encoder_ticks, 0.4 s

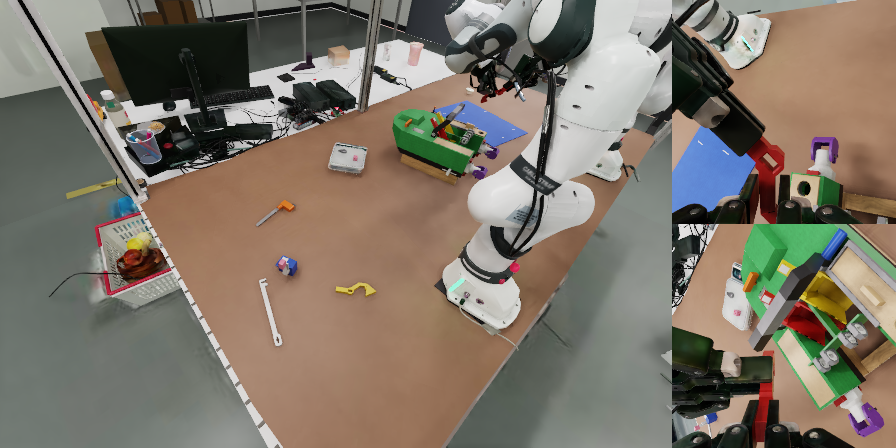R joints 32 -15 29 -141 29 172 68, 319 -3 364, 39 60 -70, -37 -59 -71, 10. L joints -41 5 1 -113 -50 114 148, 355 19 337, -38 -60 -71, -37 80 -48, 18. Camera -50 1170 752, 47 -48 -74, -66 -75 7
2415,1875,2373,441,2375,4010,2827,10,1577,2099,2058,767,1476,3345,3735,18

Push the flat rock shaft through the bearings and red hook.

2414,1874,2374,441,2375,4007,2829,0,1602,2077,2083,799,1506,3274,3713,64
